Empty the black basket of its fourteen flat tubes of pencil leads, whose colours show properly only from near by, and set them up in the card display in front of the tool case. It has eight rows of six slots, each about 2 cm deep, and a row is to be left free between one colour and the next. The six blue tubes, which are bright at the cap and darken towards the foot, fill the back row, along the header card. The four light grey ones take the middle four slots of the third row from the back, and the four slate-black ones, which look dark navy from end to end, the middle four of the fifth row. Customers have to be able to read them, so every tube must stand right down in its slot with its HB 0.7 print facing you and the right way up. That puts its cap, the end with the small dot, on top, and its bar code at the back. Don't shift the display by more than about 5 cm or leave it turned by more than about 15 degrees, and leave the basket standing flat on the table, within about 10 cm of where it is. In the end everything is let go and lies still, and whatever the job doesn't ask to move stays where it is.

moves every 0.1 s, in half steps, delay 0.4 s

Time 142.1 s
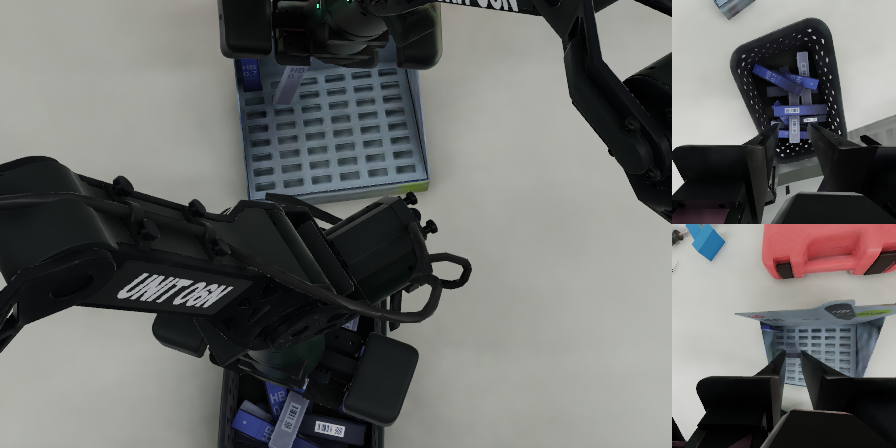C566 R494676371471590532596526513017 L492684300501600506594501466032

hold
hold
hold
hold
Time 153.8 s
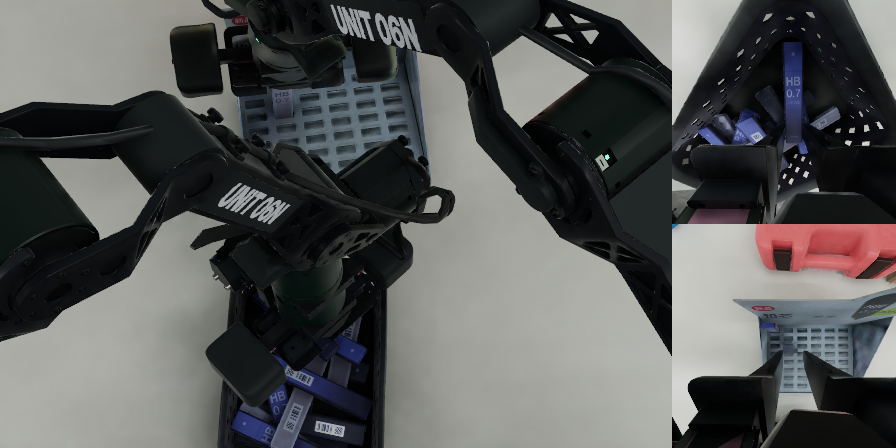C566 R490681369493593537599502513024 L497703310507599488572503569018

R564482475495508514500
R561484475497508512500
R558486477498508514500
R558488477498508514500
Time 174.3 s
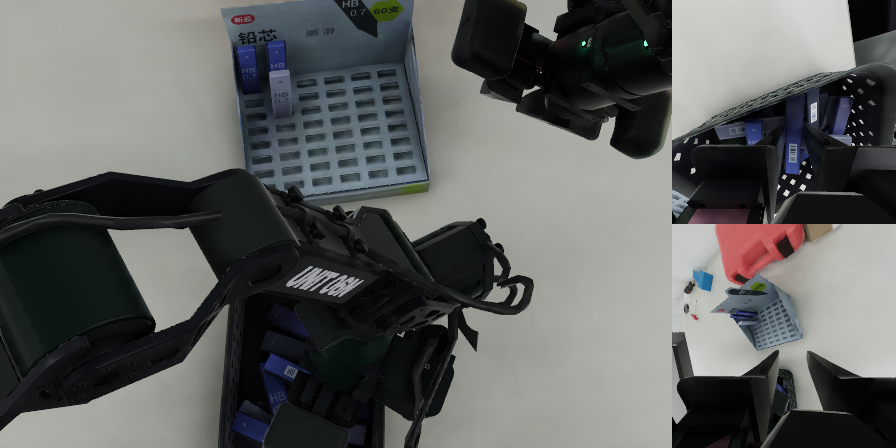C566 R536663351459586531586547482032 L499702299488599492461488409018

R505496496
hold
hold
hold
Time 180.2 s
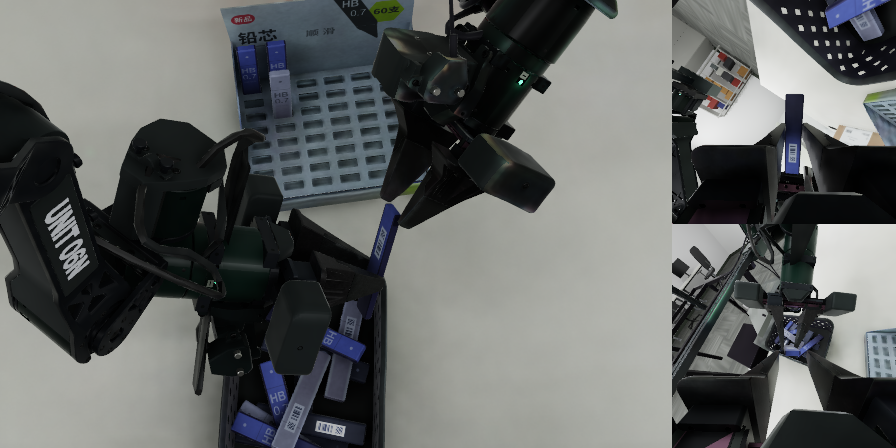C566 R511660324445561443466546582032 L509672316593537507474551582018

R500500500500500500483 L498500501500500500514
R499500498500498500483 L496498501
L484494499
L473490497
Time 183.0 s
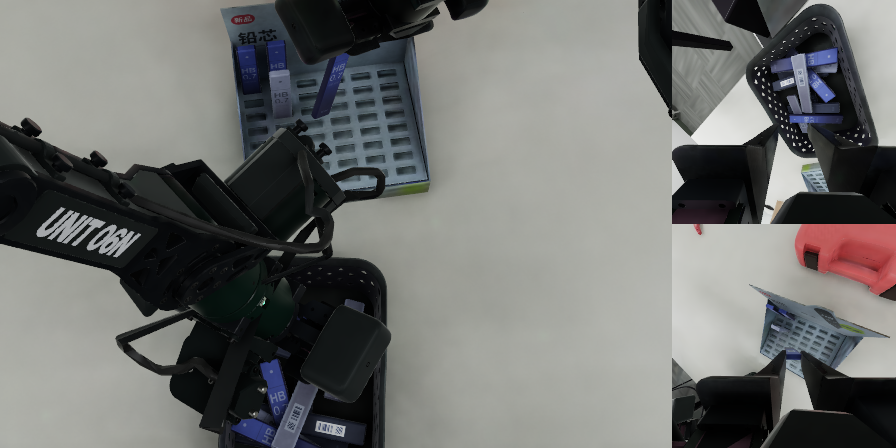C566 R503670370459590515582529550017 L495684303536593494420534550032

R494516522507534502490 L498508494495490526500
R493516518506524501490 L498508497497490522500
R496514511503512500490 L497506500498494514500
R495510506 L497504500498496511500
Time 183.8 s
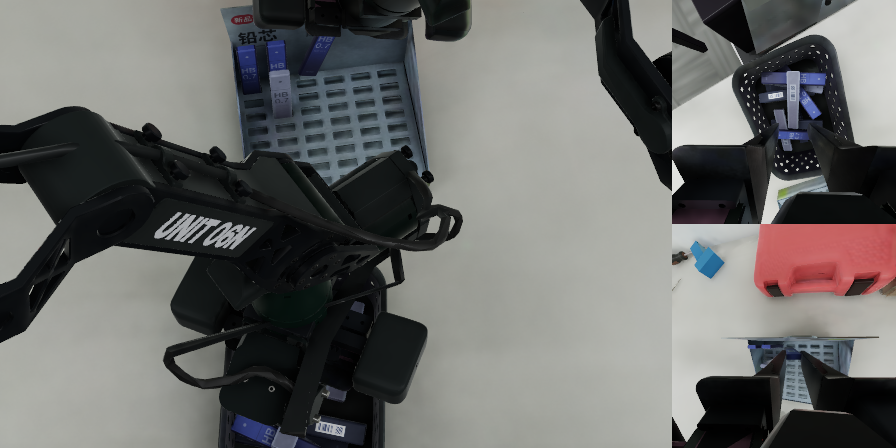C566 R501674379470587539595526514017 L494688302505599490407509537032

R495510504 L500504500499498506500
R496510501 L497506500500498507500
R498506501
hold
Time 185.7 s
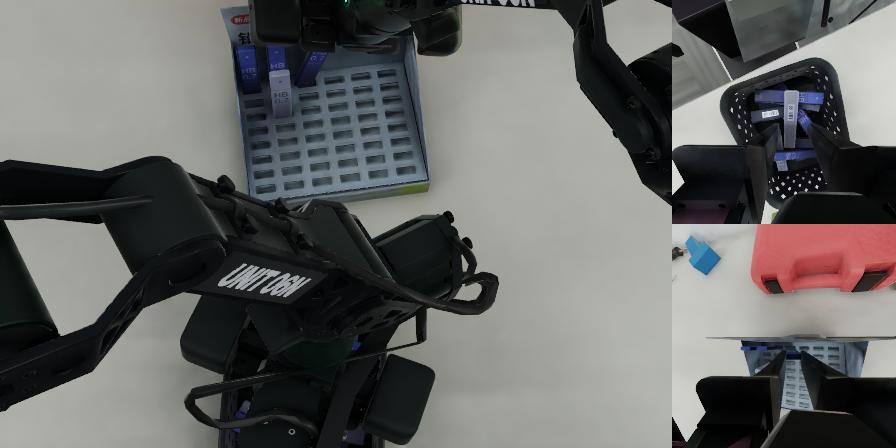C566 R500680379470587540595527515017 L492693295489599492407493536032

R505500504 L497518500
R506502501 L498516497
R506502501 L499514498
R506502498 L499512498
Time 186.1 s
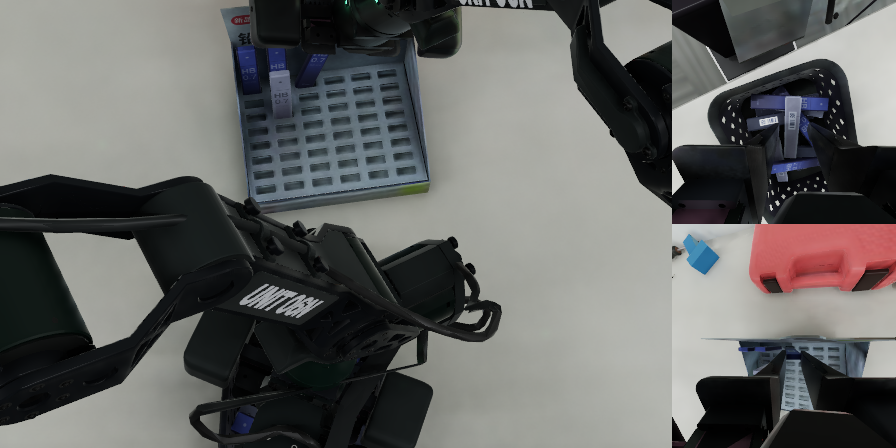C566 R500681379470587540595526514017 L492697294487599493407491536032

R499502498500500493490 L500508500
R493506500498502487490 L500506500
R490504500499502486490 L499504498500500500468
R490504500500502487490 L500502500500500500468
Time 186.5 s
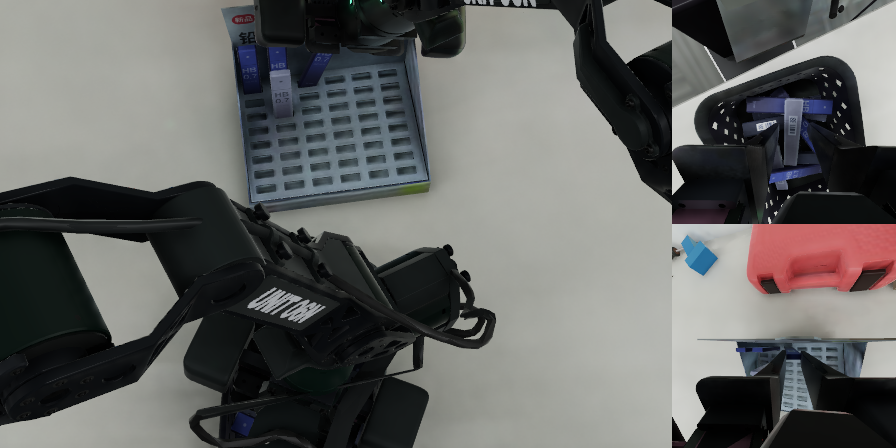C566 R501681380470587540595526514017 L491700294487599493407490536032

R491504502500500487490 L499500498500500500480
R490504500498500487490 L500500500500500500483
R490502500499500488490 L499500498500500500483
R494502499501502494490 L499498498500500500483
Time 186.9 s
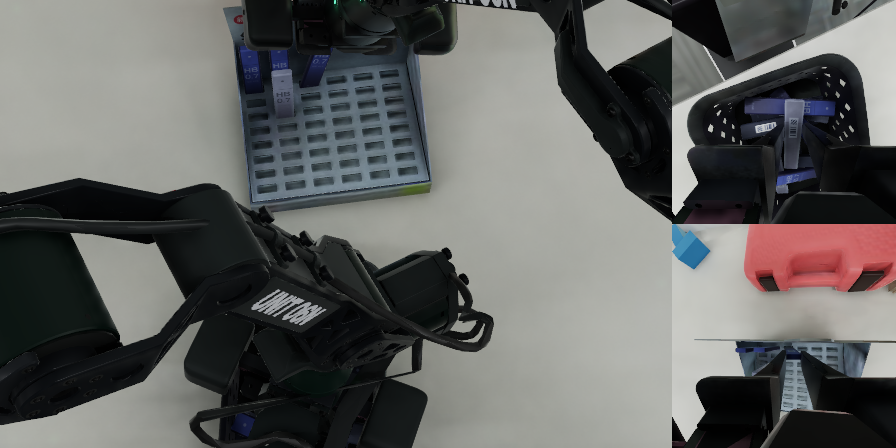C566 R499682380477589539597519514017 L491701294487599493407490536019

hold
hold
hold
hold
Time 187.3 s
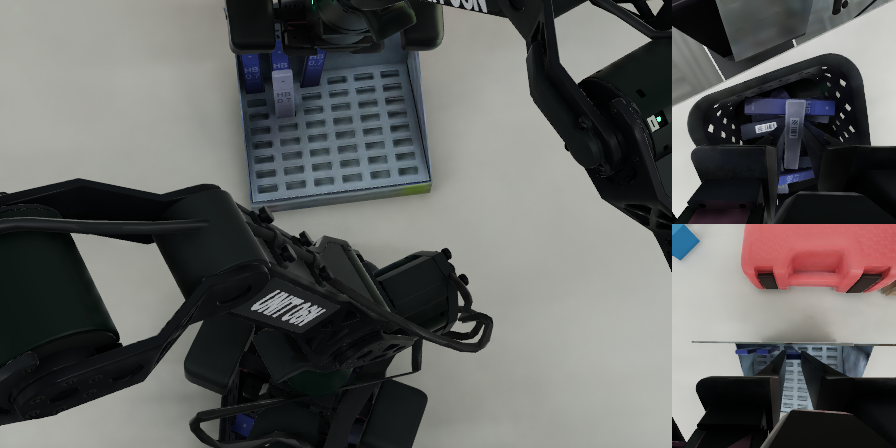C566 R498682380484591539598512514017 L491701294487599493407491536018

R487502502498500487490 L500488500
R475506503495500474490 L500474500
R477508502498500481490 L500456500
R490514500500500493490 L497446500
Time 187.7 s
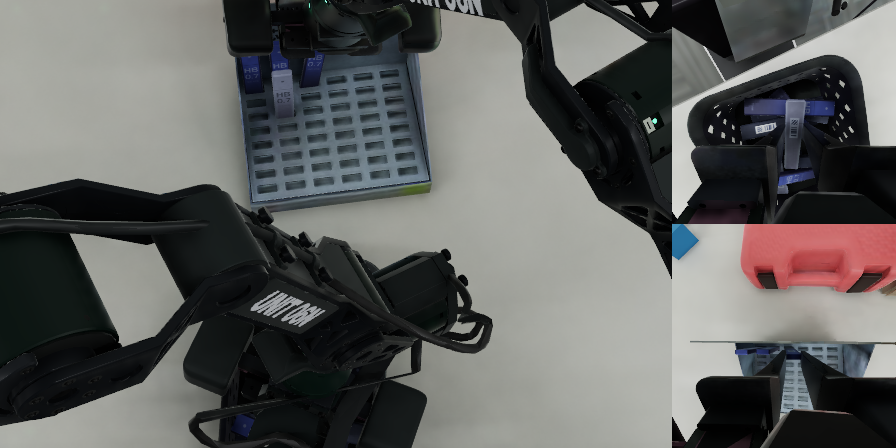C566 R498683380484591539598511513017 L491701294487599493407490536018

R501514502 L498436511500498500490
R501508502 L498432521499496498490
L500452520
R500504500500500500514 L491466529497486492490
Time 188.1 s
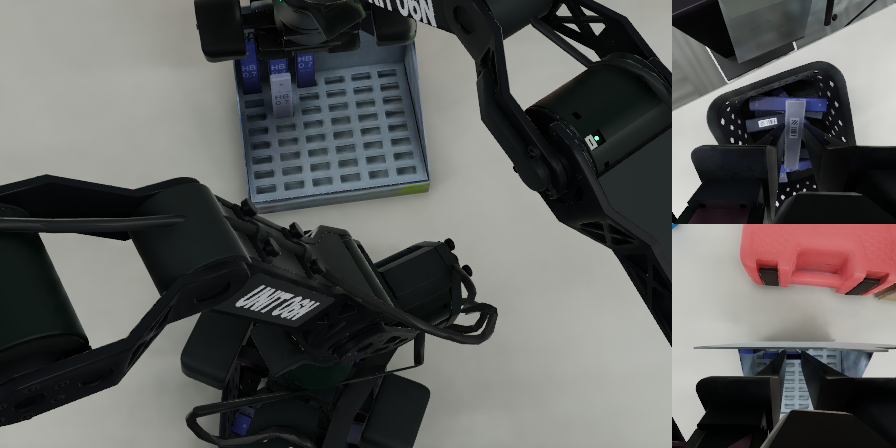C566 R494684380495592538599500514017 L491695294487599493407491536018

R498502501501500502507 L484470539495476486490
R500502500500500500505 L471470549492470483490
R500498500 L467474547491472484490
R502490499 L462478543490472483490
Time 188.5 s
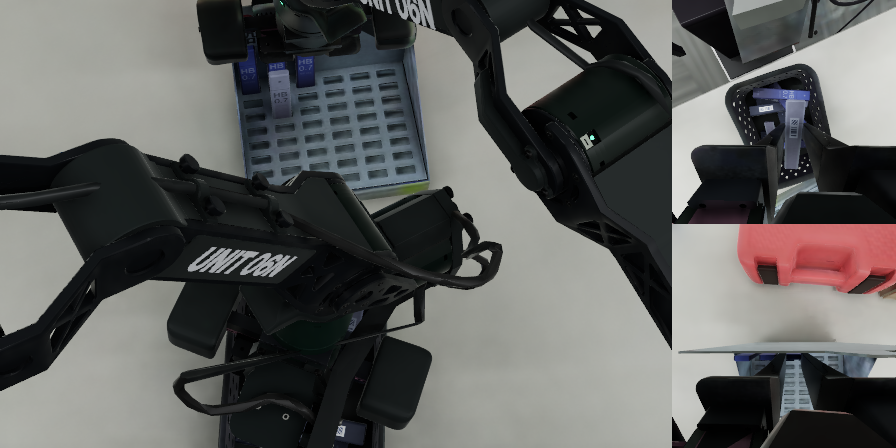C566 R494685380495592538599500513018 L491684297488599491406492533018

R502482496 L464478542490472483490
R505464486501498502500 L463478540486470485490
R507454475501496502500 L464478539486470485490
R526456468505486504509 L471480539486470485490
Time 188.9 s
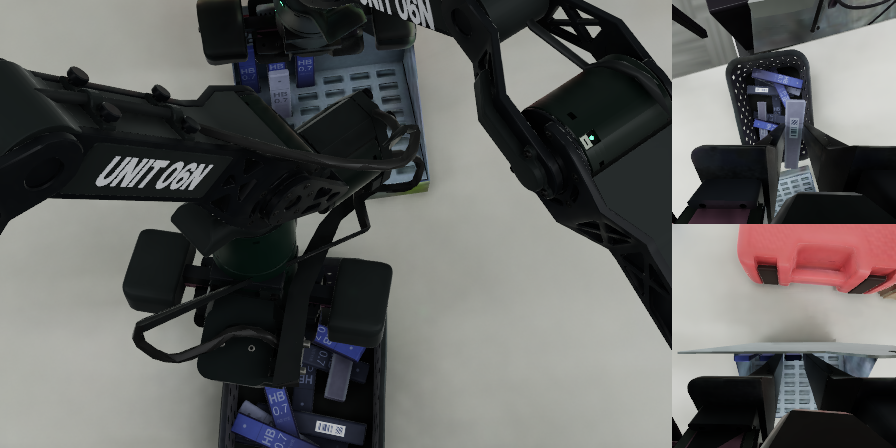C566 R494685380495592538599500513024 L485679306501599485401503514018

R544462465509478506509 L477482539486472485490
R538478477506484505506 L488486524491482492490
R542484479508484504500 L493488525490482493490
R551480475512480506500 L495488534484476489490
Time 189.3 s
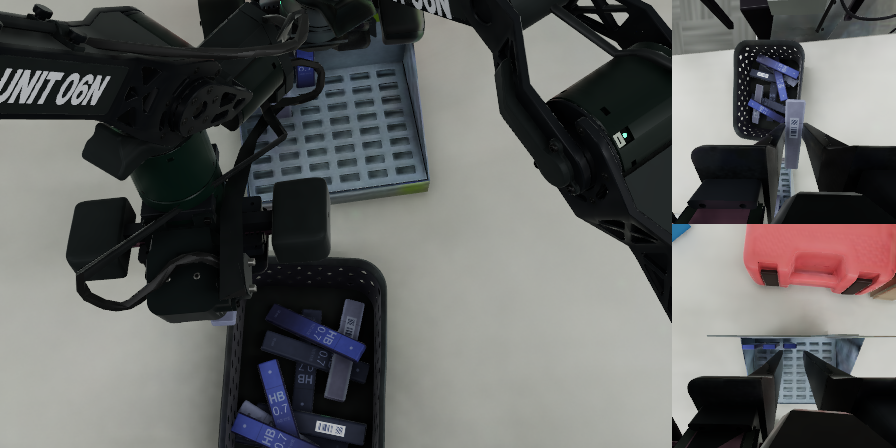C566 R496678377493592538599501515025 L478675314516596479401514493018

R538488481508484504500 L497490530488482491490
R538490481508484504500 L503492528487482492490
R545484474509480506500 L512492533483478490490
R552480466515474506500 L519490546480472487490
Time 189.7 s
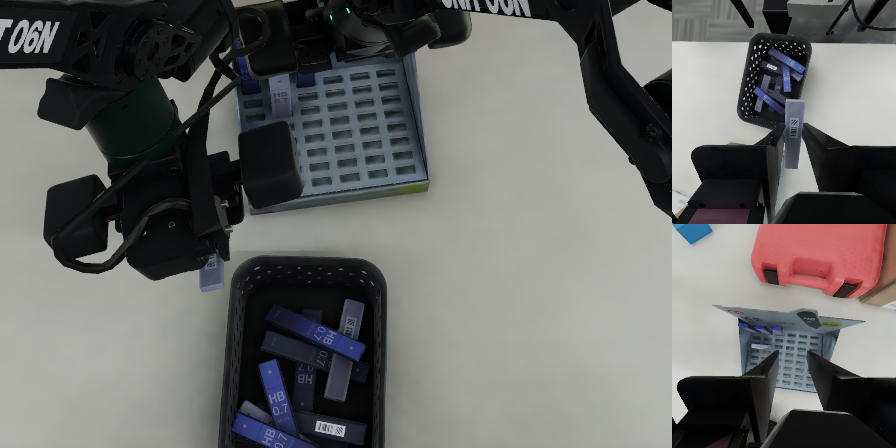C566 R502674372486590541597503525032 L475672319524594475404519480018

R542476459518470507500 L525490544479472488490
R514476452519470508500 L531494539480476490490
R499476451518472507500 L530494537480478490490
R481476454516476505500 L532494533483482490490
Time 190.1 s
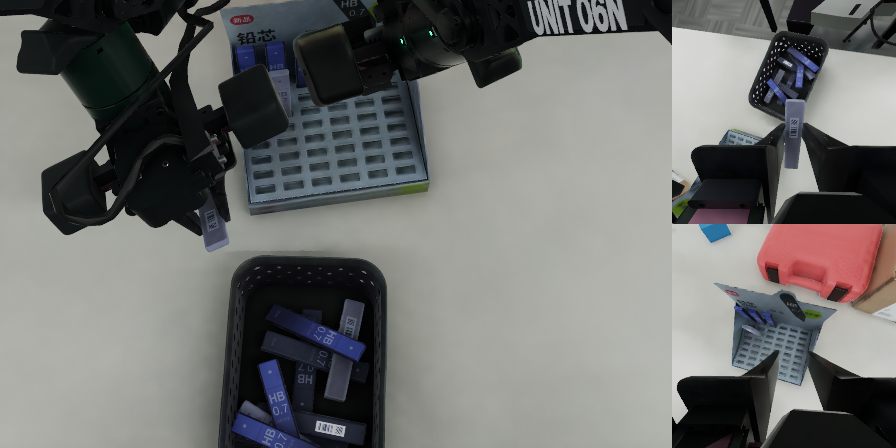C566 R513670367475586545591505541032 L476670327537588470411523460018

R475478459515480504500 L531498529482482493490
R468482464514484505500 L530498527485484494490
R468484467511486504500 L529498526485486494490
R470484473511486504500 L525498521485486494490
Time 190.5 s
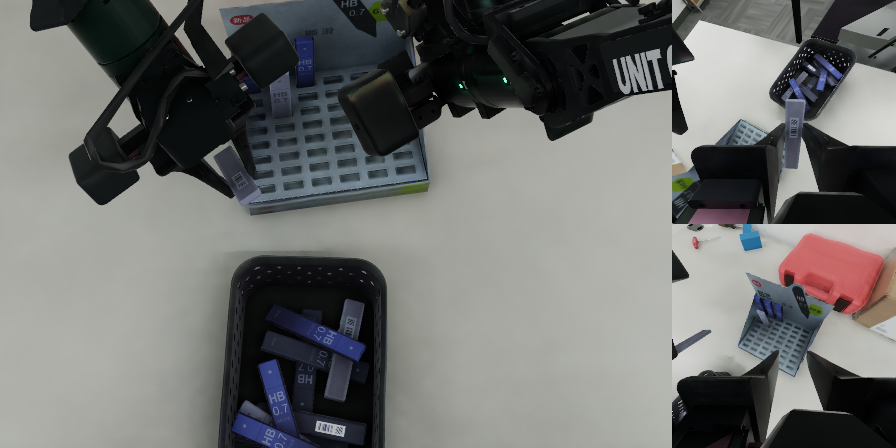C566 R516665358462578549581503558032 L482669335548581465421522443018

R471486474510488503500 L523498521485486494490
R472488476510488503500 L522498519486488495490
R473488477510490503500 L520498517486490495490
R485492486507494502500 L513500510492494496490
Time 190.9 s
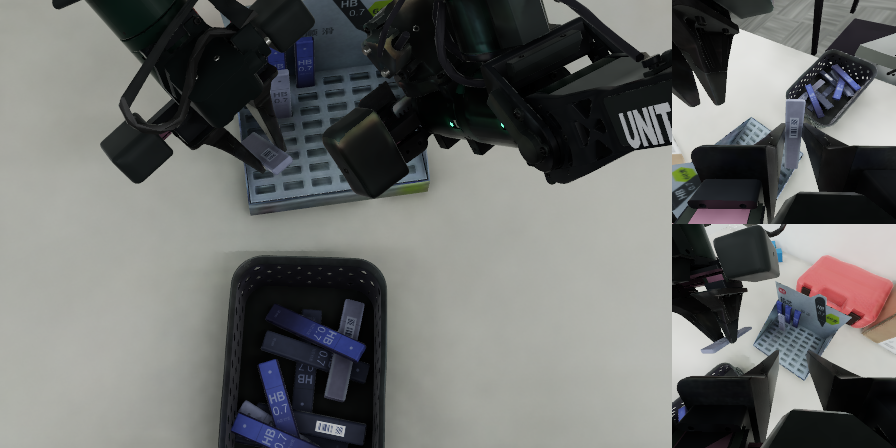C566 R510661351454573551574500567032 L488669340555574463429519433018

R487492490506494501500 L510498510493494498490
R487494490507494502500 L510500507492494499490
R488494491506494501500 L510500507493494498490
R491494492506496501500 L506500505493494498490
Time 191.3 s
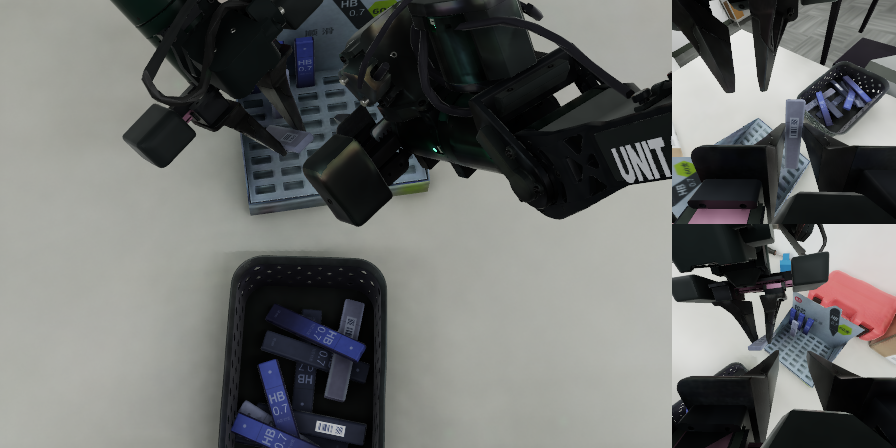C566 R504659347448568551569498573032 L491669344561569461435515426018

R494494492506496501500 L506498508493496498490
R493494490507494502500 L507498510493496498490
R495496494504496502500 L505500504494496499490
R498494494 L504498505
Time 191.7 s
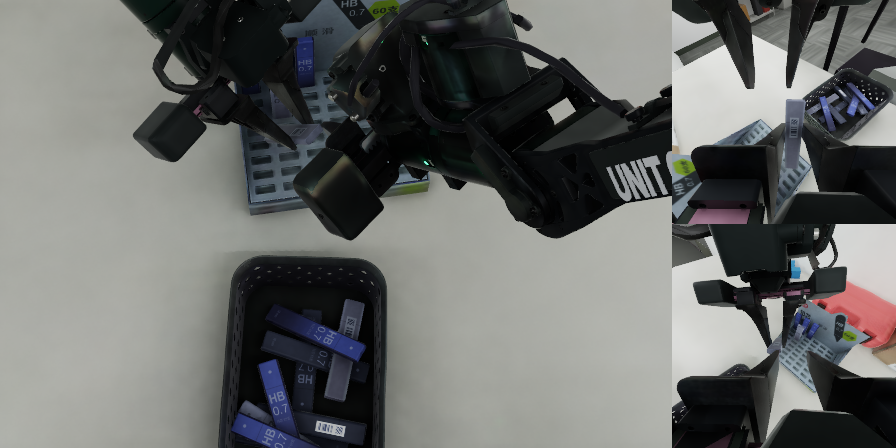C566 R502658345446566552566496575032 L493669345563566460438512423018

R501494492502498499500 L503498508496498498490
R503494490 L502498509
R501496494 L501498504
hold
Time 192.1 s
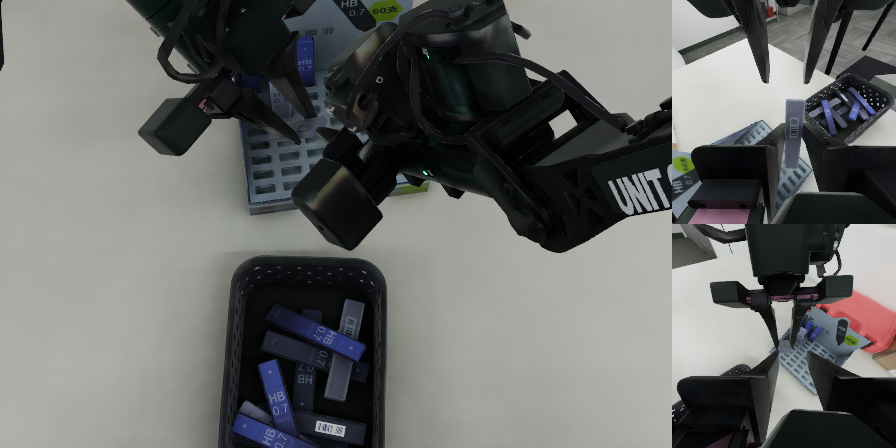C566 R501657344444564553564493577032 L494669346565564459440510420018

hold
hold
hold
hold
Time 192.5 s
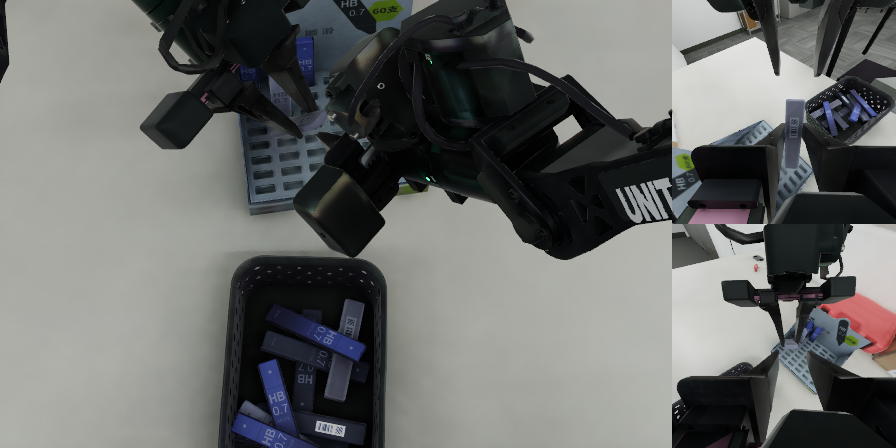C566 R501656342443564552563493577032 L494668347566563458441508420018

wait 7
R495510506
R490518513501500502500
R484520515
R484518515
R487514512
R487512510
R493508508498500501467
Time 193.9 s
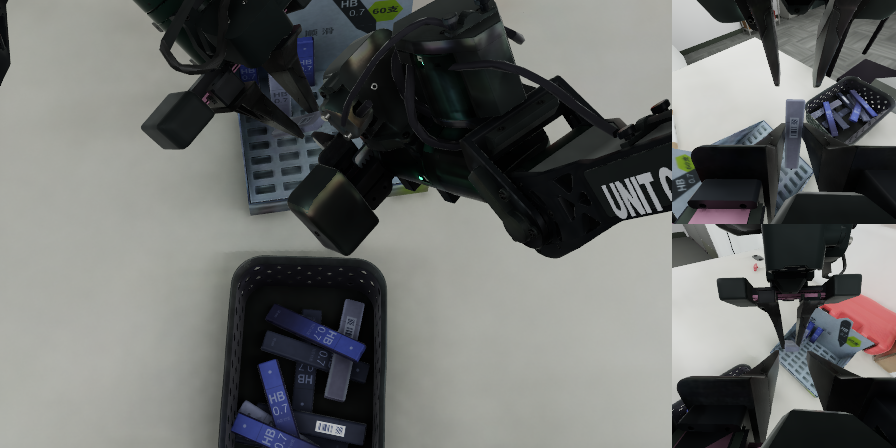C566 R500658343443563553563493577032 L494668347566563458441509420018

R495504504500500500467
R497500500500500500479 L500500500500498500516
R500502500500500500483 L498500501500498500516
R500500500500500500483 L498498501500500500514
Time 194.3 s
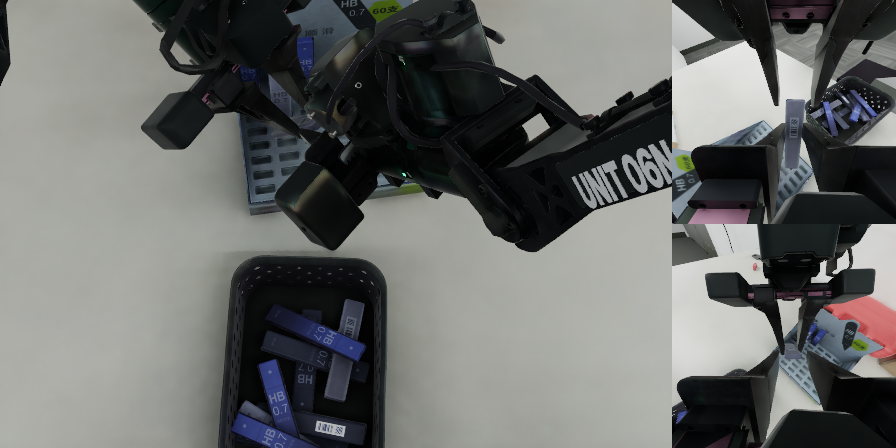C566 R497661345443563552563493578032 L494668347566563458441509420018

R500500500500500500483 L498496501
L490490507
L480484510
R502502506496502501490 L474488492501498504500
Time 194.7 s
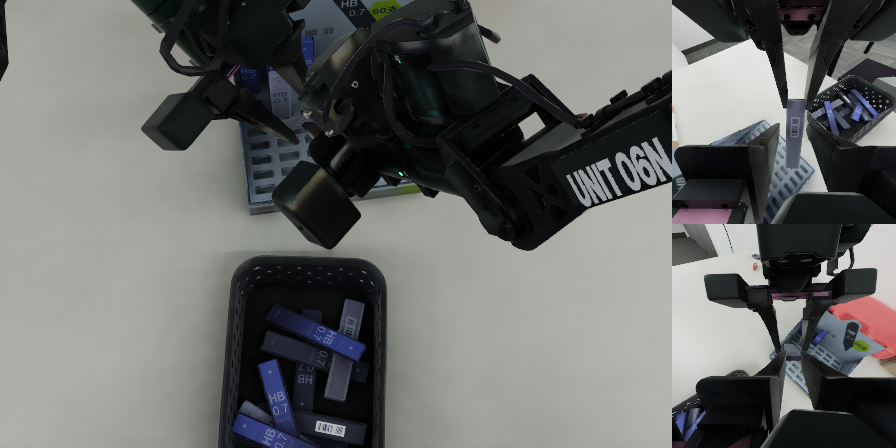C566 R497662346443563552563493578017 L494669347566563459442509419031

R504504512493506500490 L469496471502496509500
R508506517488508501490 L476510448505496514500
R509506523487510502490 L484518435504496515500
R509506518490508503490 L491520447503498510500
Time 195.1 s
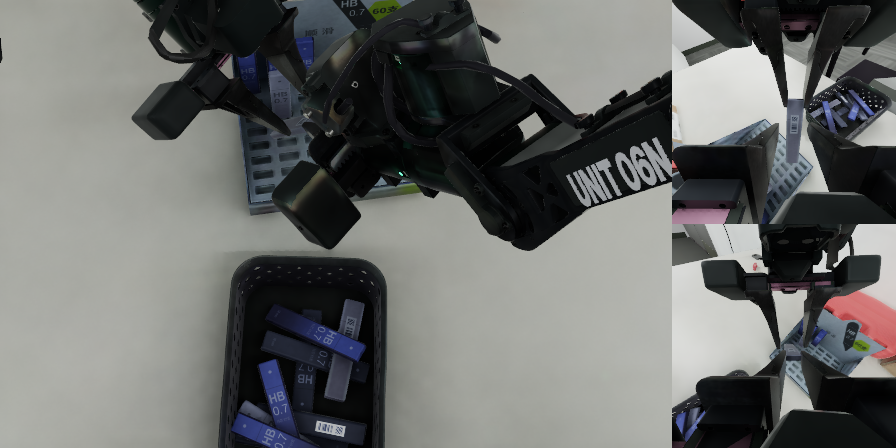C566 R497662346443563552563493577017 L492666348566563459441509419032

R512506523488510501490 L492522449504496512500
R516508528483514500490 L490524443505496514500
R512506523486512501490 L495520454503496510500
R512506523484512502490 L494520452501496512500
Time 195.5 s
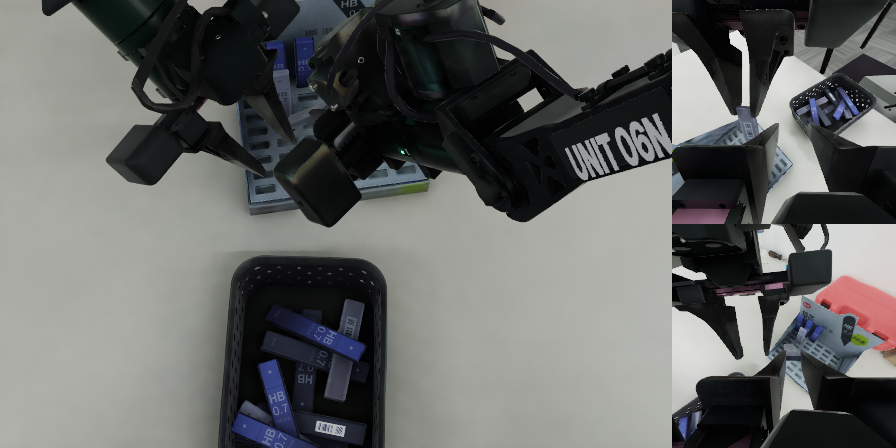C566 R498663349445566551567498574017 L488668339562568461443506418032

R515508531481516502490 L491524444505496514500
R511504524488512501490 L493520458504496512500
R509508523486514501490 L493518460504496512500
R511510529480518500490 L493520450505494514500
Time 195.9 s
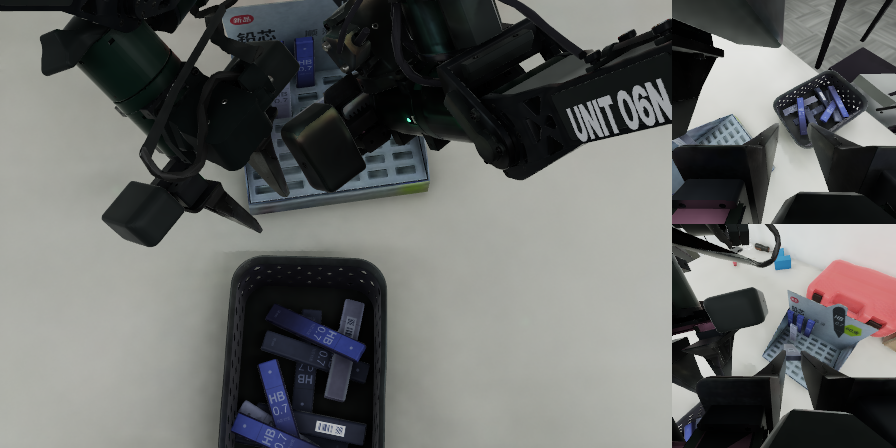C566 R501664354449571549573507568017 L487672328557574464444503417032

R509512536476524501490 L494526438505494516500
R505514534477526502490 L494524442506494515500
R497512532478526501490 L498522447508494517500
R494514532477526499490 L498522447506492518500
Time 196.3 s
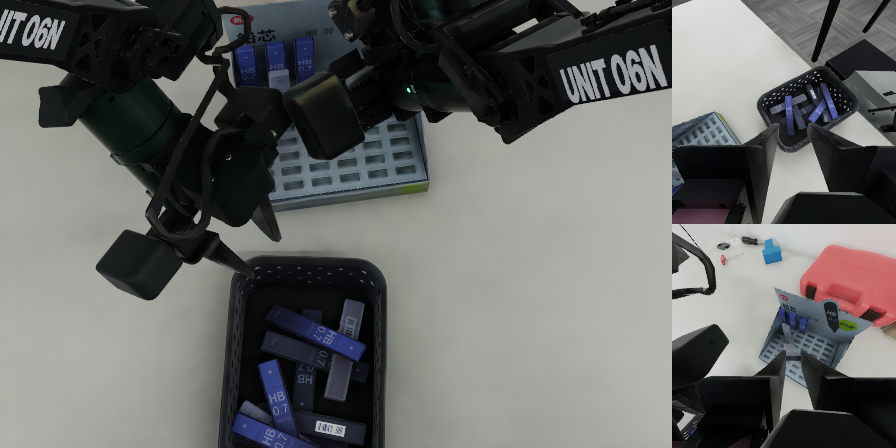C566 R504666359453576545579514559017 L485675319551580467446500416032

R490514527477526499490 L501518452506492515500
R488514524478526501490 L501518454506492515500
R489518518480526500490 L505514459508494517500
R489518516482524499490 L507514460508494517500
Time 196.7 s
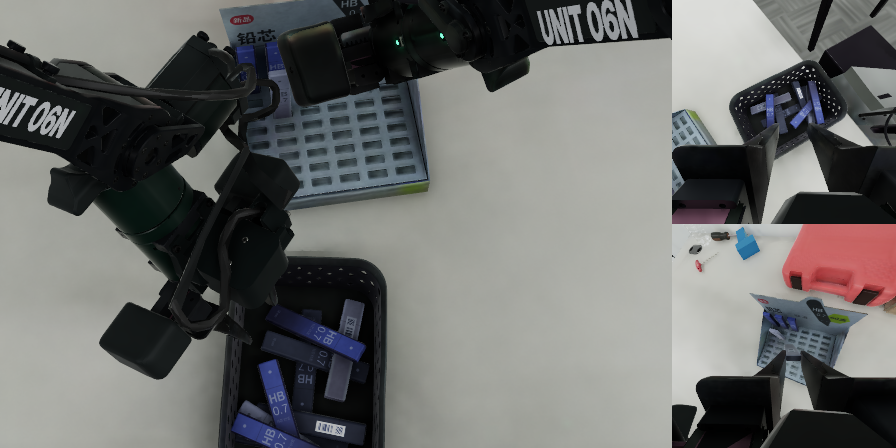C566 R504669366460582540588522541017 L485680307542586473449498414032

R494520512488516497490 L508512464508492517500
R496518511494506499490 L508512467506492515500
R496512505 L504506482504496509500
R498510504 L504508485504496509500
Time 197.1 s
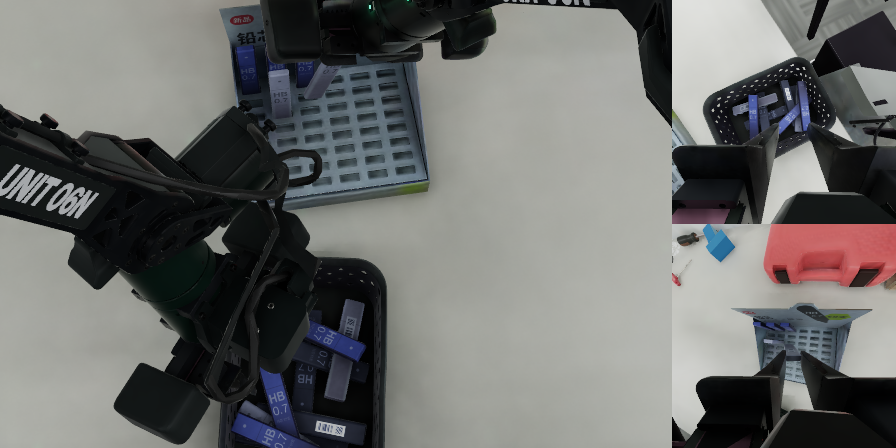C566 R502672370468588534594526521017 L485683298533592478453496412032

R497510502 L506508485506494511500
R497508502 L506506485504494509500
R498506504 L503506490504496509500
R497504502 L501508492504496509500
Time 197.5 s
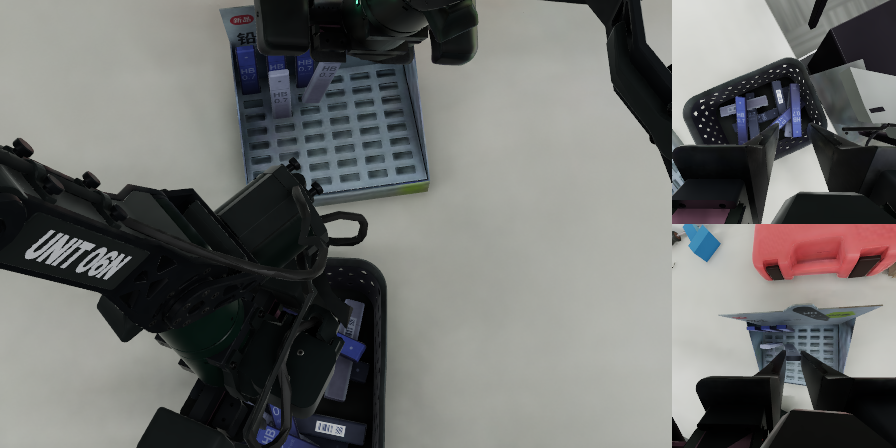C566 R502675372470590532595526515017 L487685293525595483456495410032

R498506501 L504508492506496508500
R499504498 L502506493504496505500
R499506498 L501506494504498505500
R498506501 L499508496504498505500
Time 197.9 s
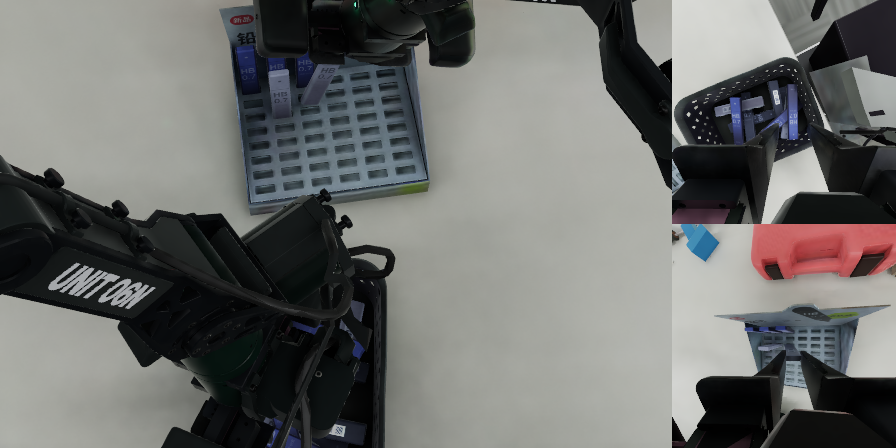C566 R501677372470590532595526515017 L488686290519597487459496409032

R498506501 L500510497504498505500
L499508498
hold
hold
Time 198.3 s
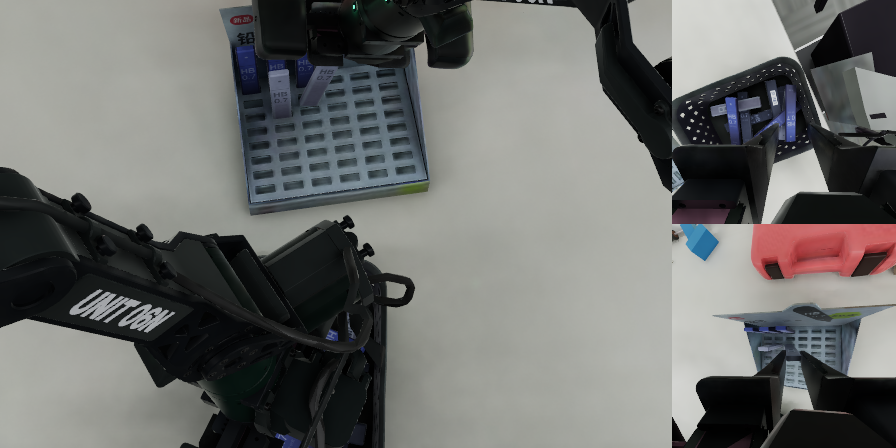C566 R501678372470590532595526515017 L489688289515598490461496408032

hold
hold
hold
hold
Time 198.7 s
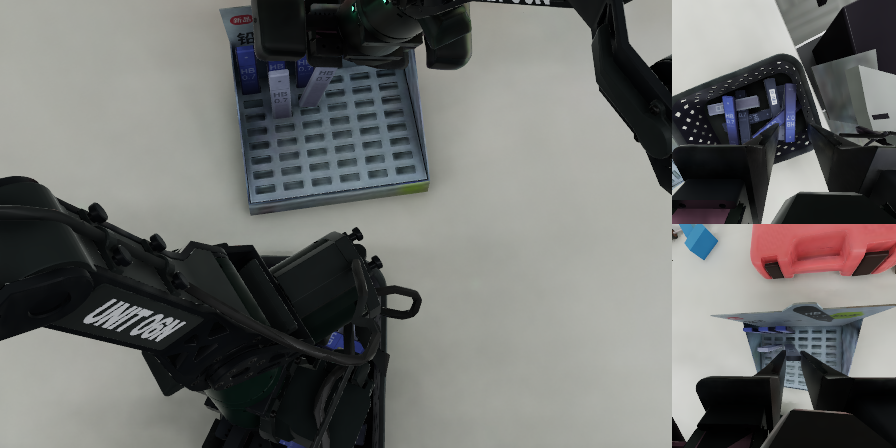C566 R501678372470590532595526515017 L489689288513599491461497408032

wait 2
R499504496 L499504498
R500504493499502498490 L502508499500500497500
R501508492 L500516500501500494500
R499508496 L500520500501500492500
R500508500 L500522500503500490500
R502508499 L500522500503500490500
R500506500 L498524501503500490500
R499508498 L500522500504500489500
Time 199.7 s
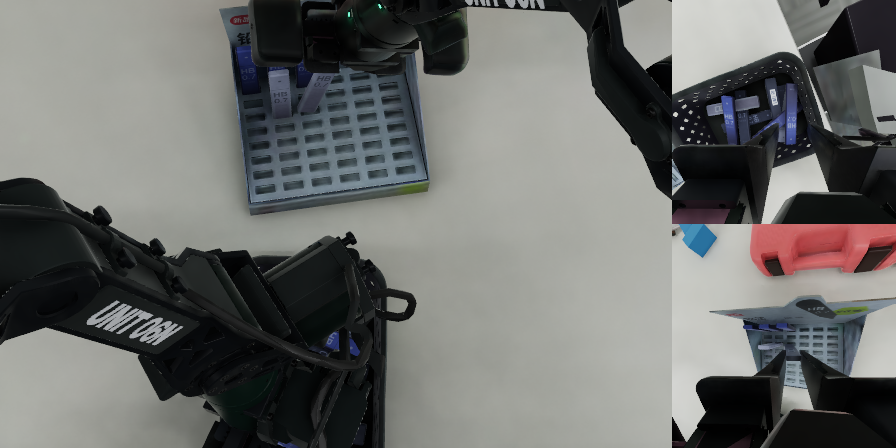C566 R500679371471590532595526515017 L489691288516598492462498408032

R501506502 L502522499504502489500
R500506500 L503522500504500489500
R503508500 L503520500503500490500
R503506500 L502516499502500493500
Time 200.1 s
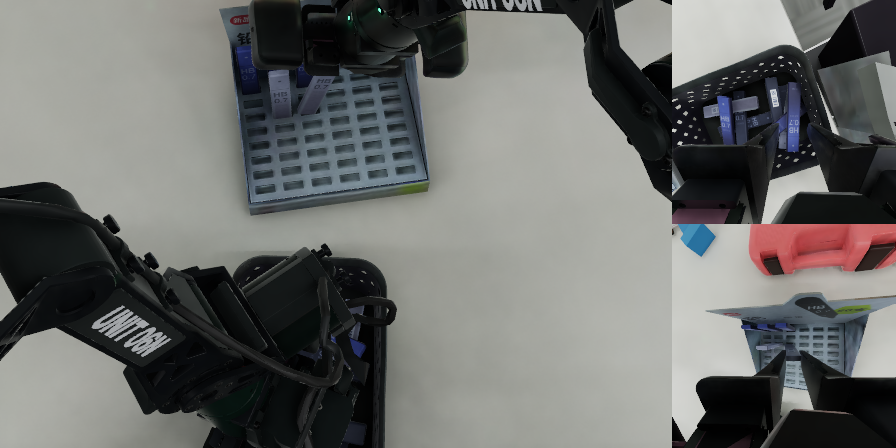C566 R500680371471590532595526514017 L488695289523597494462503407032

R503502500 L503514498
R504502499 L504512499
R509504498 L503512500
R506504498 L502510499
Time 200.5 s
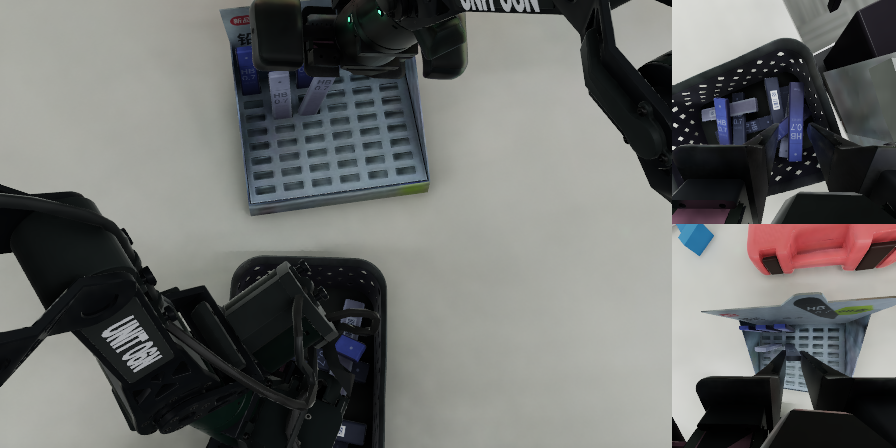C566 R501681372471590532596526514017 L489699289529596497462508408032

R499504498501500494490 L503506500
R494506499500500487490 L503506500
R490506500499500486490 L502504499499500498468
R490502500498500487490 L503500500500500497468
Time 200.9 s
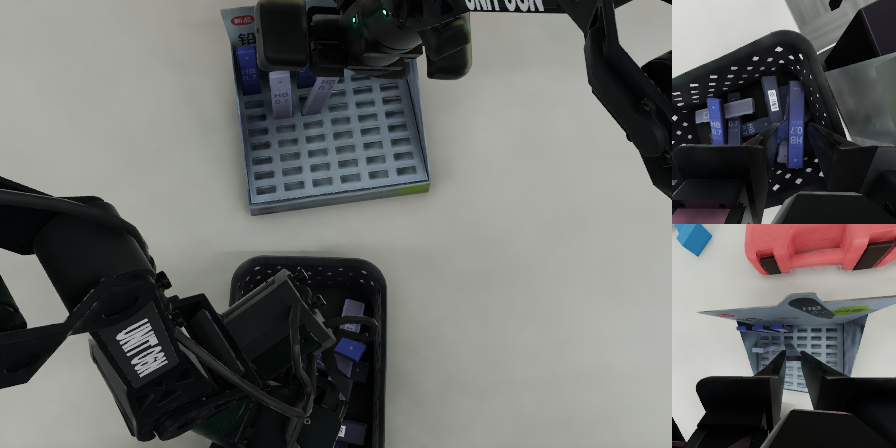C566 R502681372471590532596526514017 L489702289530595497462509408032

R492504499499502488490 L499500498500500500480
R489504498500502487490 L499502498500500500482
R492506499499502488490 L500500500500500500482
R496504501500500493490 L501500502500500500482
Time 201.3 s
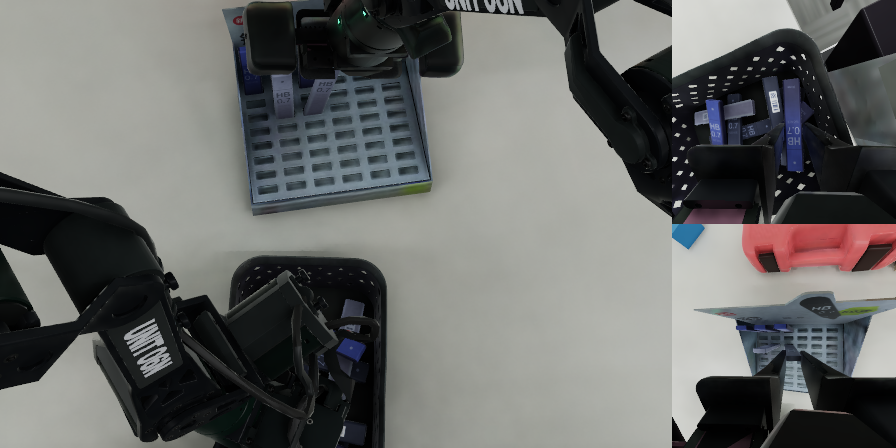C566 R501682372476592532597520514017 L490703289531595497463509408021

hold
hold
hold
hold
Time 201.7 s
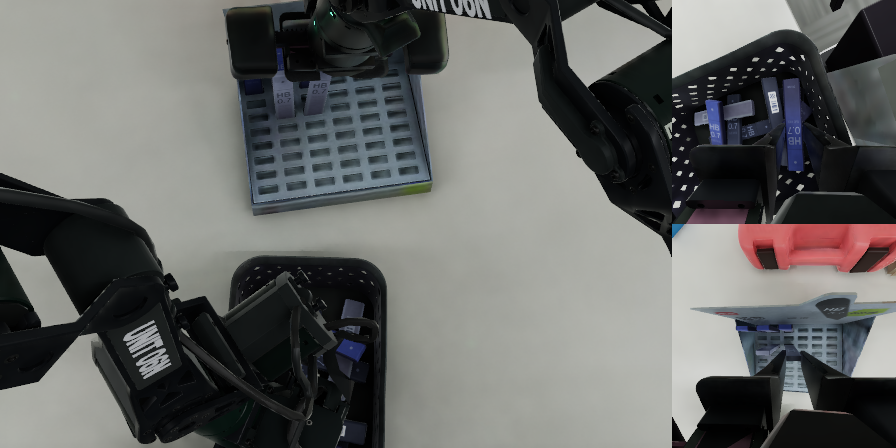C566 R499682372485594532598512514017 L490703289531595497463510408019

R487504500498500487490 L500478500
R473508500497500475490 L500456500
R476508501500500483490 L500438507500498500490
R492510499 L500430517499494498490
R501512502 L500438517499494498490
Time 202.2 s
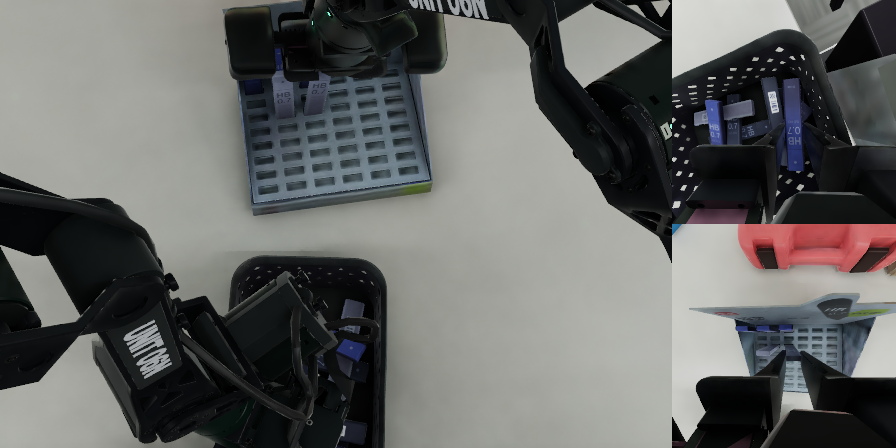C566 R498683372486594532599510514017 L490702289531595497463509408019

R501508502 L500458530499480496490
R498506501 L498472541497466492490
R500502500500500500514 L495480551494458489490
R500502500498500501507 L493486548494460489490
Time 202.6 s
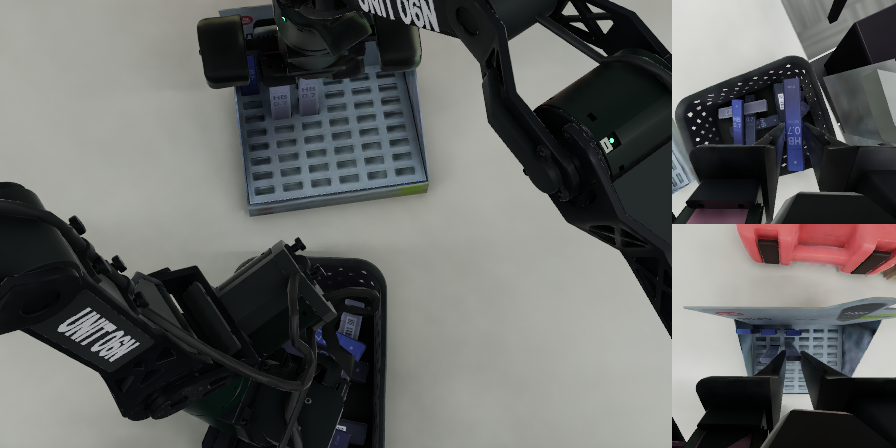C566 R495685372495595531599500514017 L490691290531595497465509407019

R500502500500500500505 L488492544492462489490
L487494542492462489490
R499490498 L487494542492460489490
R500480497 L487496542492462489490
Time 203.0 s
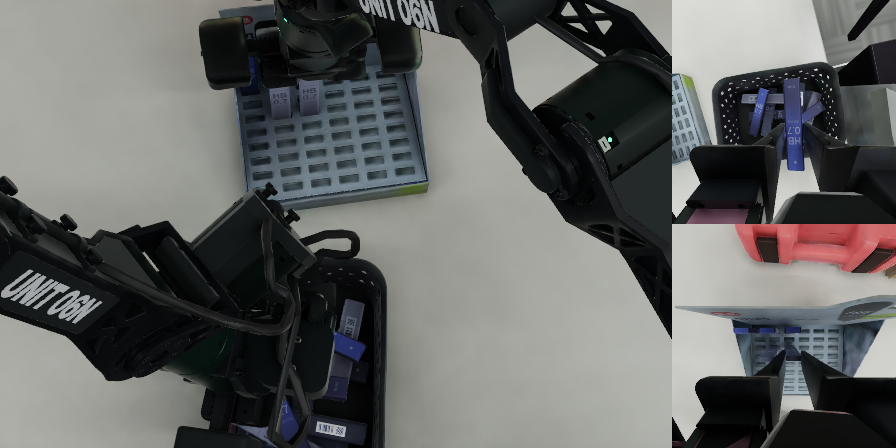C566 R495685372495595531599500514022 L489686298535594502487507401019

R501472492 L484498539490462487490
R504470485500502500500 L484496539491462484490
R509468478504512505509 L486496538489462486490
R514468472508520507509 L486496538489462486490
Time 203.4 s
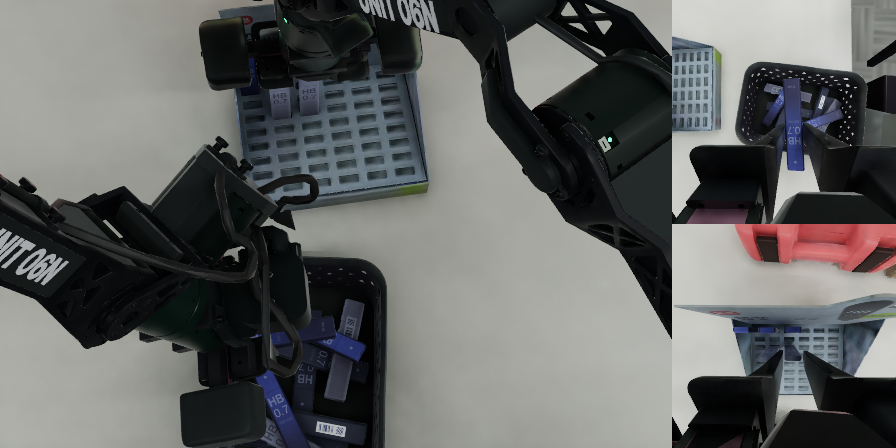C566 R495685372495595531599500514024 L486685307541591508514502401019

R520472470510526510506 L487496537489464486490
R526476471510528510500 L487496537488462484490
R530478470510528510500 L491496534487464482490
R531478472511528512500 L491494534487464482490
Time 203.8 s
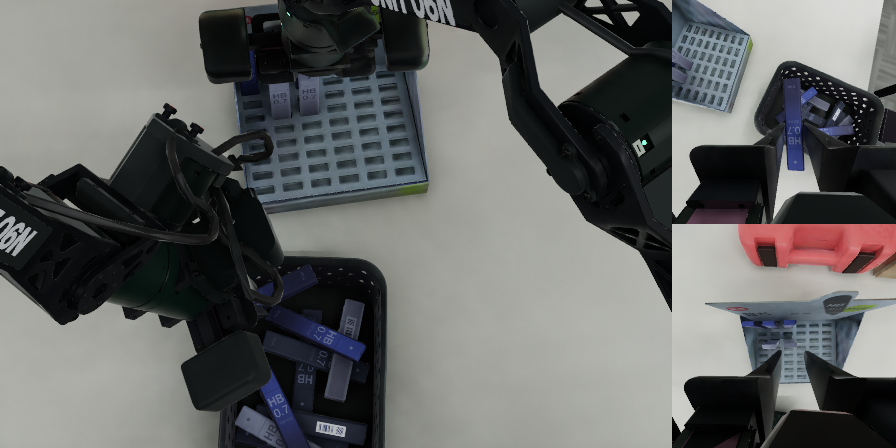C566 R497678369495594532600502509029 L483684314547587513539493408019

R533476473512528513500 L493492535487464482490
R534478472511528514500 L495494534487464482490
R533480471512528516500 L498494531486466481490
R531480472512530516500 L501492532486468481490
